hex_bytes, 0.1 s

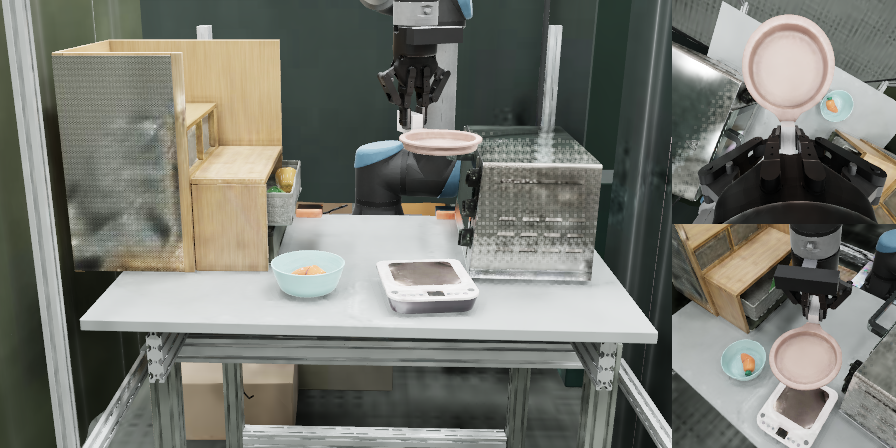R 133 225 1352, 0 100 1, -92 0 -39, 19. Camera 515, 0 30 96, 100 0 0

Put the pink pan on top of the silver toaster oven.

800800800800800800FFA
